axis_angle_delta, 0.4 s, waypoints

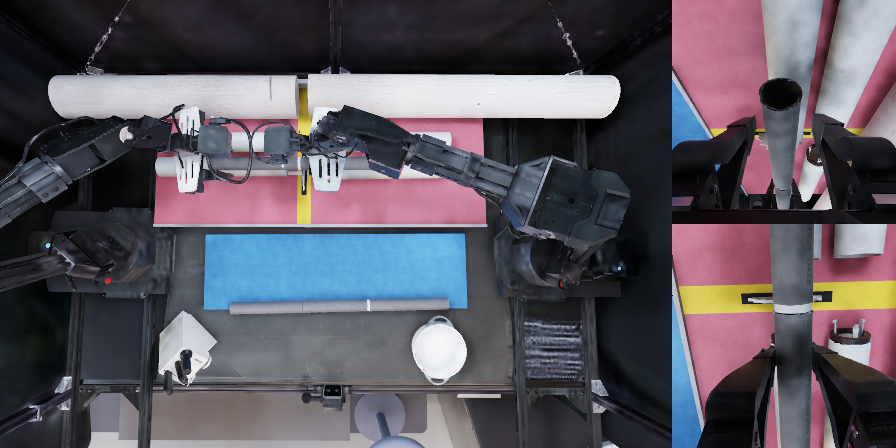R 185 34 135, 0 25 -97, 100 1 0, 23. L 185 219 141, 1 -51 -86, 100 1 1, 46. Camera 1 1 861, 8 0 -100, 1 -100 1

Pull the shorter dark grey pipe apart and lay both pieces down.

right rotation: -0.34 0.53 0.77 0.1; gripper: 0.0
left position: -0.3 0.3 -0.7; rotation: 0.70 0.71 0.01 1.4; gripper: 3.0
